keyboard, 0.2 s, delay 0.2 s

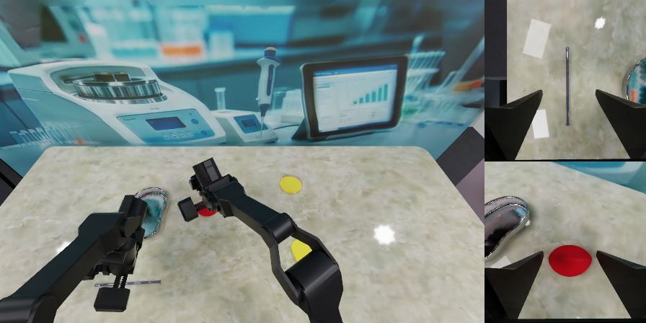R -113 648 457, -34 77 54, 85 1 53, 86. L -296 645 220, -29 96 -2, -5 1 100, 86. Camera 701, 0 72 69, 100 0 0

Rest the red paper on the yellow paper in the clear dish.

R> f3 w1
